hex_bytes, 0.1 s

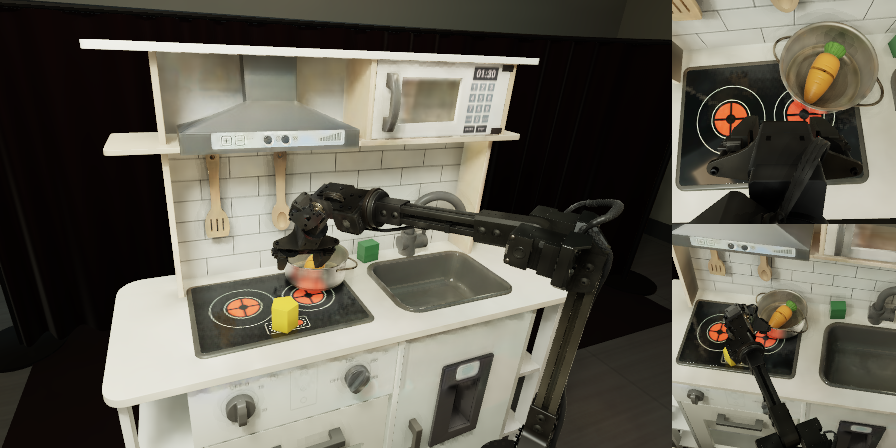R -44 310 583, -24 82 52, 94 7 33, 50. Camera 403, 2 39 92, 100 -4 0

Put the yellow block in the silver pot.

7B87D27F182582678C01D
